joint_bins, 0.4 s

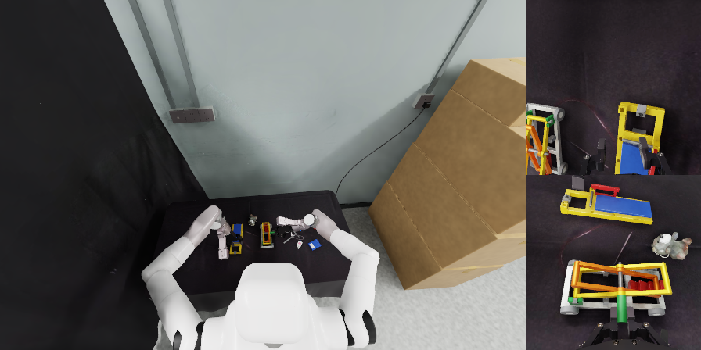R joints 67 34 -95 -57 43 -13 44, 509 -70 49, 13 77 -62, 99 -4 17, 11. L joints -72 40 83 -75 19 -54 -65, 447 154 80, -8 -29 -95, -5 96 -28, 42. Camera -58 14 1181, 67 -3 -74, -7 -100 -3

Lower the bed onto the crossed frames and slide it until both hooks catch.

128 128 128 128 128 128 128 0 112 119 155 116 140 146 117 150
